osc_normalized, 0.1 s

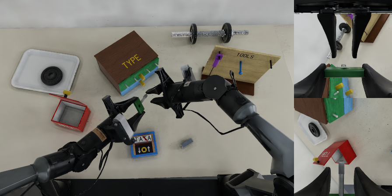R 272 -35 225, 23 70 -67, -65 -41 -64, 29. L 231 17 237, 68 -70 -23, -64 -40 -65, 46. Camera -1 -4 865, 38 -2 -92, -3 -100 1

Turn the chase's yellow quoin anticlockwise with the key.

[-0.058, -0.064, 0.017, -0.007, -0.010, 0.001, 0.44, 0.000, 0.000, 0.000, 0.000, 0.000, 0.000, 0.31]
